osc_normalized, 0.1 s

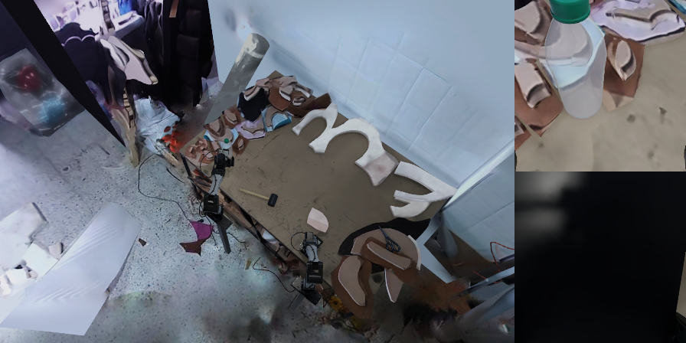R 219 -251 16, 15 2 -99, -6 -100 -3, 84. L 337 607 218, 72 42 -55, 51 -86 2, 97. Camera -509 -392 2525, 35 29 -89, 64 -77 0

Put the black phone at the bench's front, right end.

[0.000, 0.000, 0.000, 0.000, 0.000, 0.000, -0.99, 0.001, 0.003, 0.000, 0.000, 0.000, 0.000, -0.99]
